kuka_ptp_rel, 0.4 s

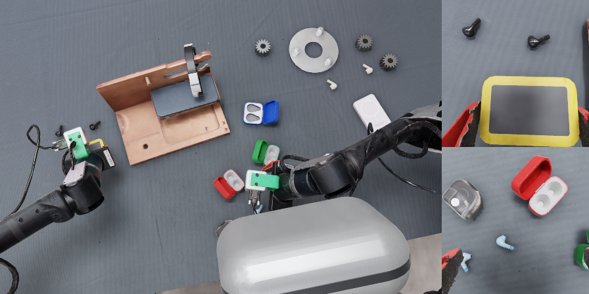R joints 17 147 -36 -39 -76 40, 265 -36 102, 10 44 -89, 95 -32 -6, 98. L joints -13 120 -56 64 72 -86, 453 347 61, 58 9 -81, 15 -99 0, 70. Camera 165 84 1024, 24 -5 -97, -21 -98 0

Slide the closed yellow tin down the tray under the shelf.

R: GRIP(98.6)
L: PTP_REL {A1 0.11, A2 4.38, A3 0.68, A4 0.32, A5 2.18, A6 -0.55}
L: GRIP(29.0)
